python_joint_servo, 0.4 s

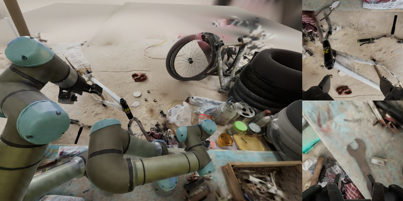R joints 14 -125 141 -103 -88 -129, 190 -346 274, 2 8 -100, -81 59 4, 50. L joints 58 -130 91 -74 -77 -27, 293 222 681, 45 0 -89, 2 100 1, 87. Camera -106 -68 1088, 67 -1 -74, 1 -100 3
right.servo_j([0.240, -2.180, 2.467, -1.792, -1.537, -2.259])
right.gripper.move(0.050)
left.servo_j([1.005, -2.276, 1.589, -1.295, -1.337, -0.479])
left.gripper.move(0.087)

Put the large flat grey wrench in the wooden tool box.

right.servo_j([0.241, -2.402, 2.631, -1.719, -1.529, -2.582])
